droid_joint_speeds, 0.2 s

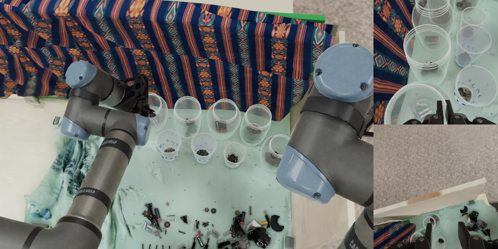R joints 68 -88 34 -49 -105 82, 389 -307 685, 11 -33 -94, -95 24 -19, 36. L joints 81 -72 97 -125 -120 71, 619 121 195, 6 -52 -85, -99 -12 0, 7. Camera 72 -32 1459, 38 3 -92, 8 -100 0

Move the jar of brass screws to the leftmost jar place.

[0.11, 0.03, 0.08, -0.11, -0.17, -0.25, 0.58, -0.01, -0.04, -0.06, 0.09, 0.00, -0.01, 1.00]
